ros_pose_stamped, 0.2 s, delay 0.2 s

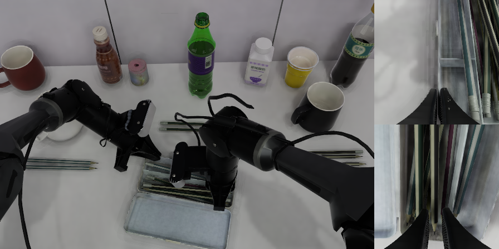R 290 -55 40, -1 -1 -100, 100 -10 -1, 11. L 372 81 28, -15 -65 -75, -98 21 2, 2. Camera 5 1 713, 55 1 -84, 0 -100 -1
right_pose: {position: {x: 0.2902, y: -0.0549, z: 0.0396}, orientation: {x: 0.741, y: 0.671, z: -0.008, w: 0.001}}
right_gripper: {position: 0.0111}
left_pose: {position: {x: 0.3724, y: 0.0808, z: 0.0284}, orientation: {x: 0.591, y: -0.724, z: 0.218, w: 0.281}}
left_gripper: {position: 0.0020}

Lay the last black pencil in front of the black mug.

right_pose: {position: {x: 0.2903, y: -0.0527, z: 0.0315}, orientation: {x: 0.741, y: 0.672, z: -0.008, w: 0.001}}
right_gripper: {position: 0.0100}
left_pose: {position: {x: 0.3725, y: 0.0808, z: 0.0285}, orientation: {x: 0.591, y: -0.724, z: 0.217, w: 0.281}}
left_gripper: {position: 0.0000}
